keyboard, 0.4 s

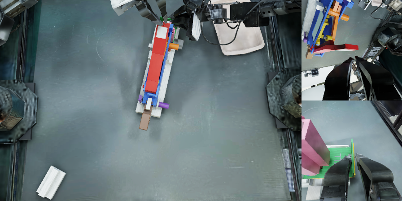R 59 814 474, -85 49 19, 22 1 98, 4. L 25 593 346, 45 86 -23, 87 -35 35, 0. Camera 874, -1 97 24, 100 1 0

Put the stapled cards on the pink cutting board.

R> r3 x4
